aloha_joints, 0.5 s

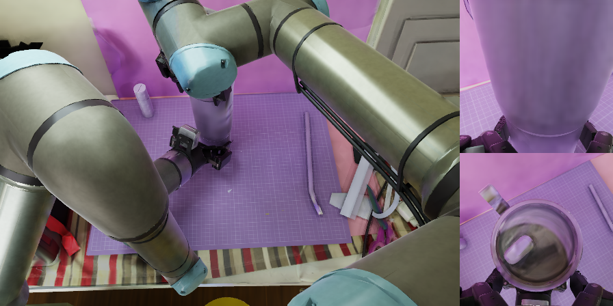R joints 115 -76 89 -110 -99 233, 517 42 246, 18 -9 -98, -46 -89 -1, 78. L joints 44 -48 135 -236 -76 172, 545 26 43, 75 -43 -49, -50 -87 0, 78. Camera 8 -32 843, 52 2 -85, 0 -100 -2
[0.762, -0.843, 2.349, -4.115, -1.320, 3.006, 0.89, 2.015, -1.332, 1.546, -1.923, -1.730, 4.068, 0.89]

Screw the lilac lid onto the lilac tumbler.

[0.762, -0.843, 2.349, -4.115, -1.320, 3.006, 0.69, 2.021, -1.321, 1.530, -1.907, -1.740, 4.131, 1.00]
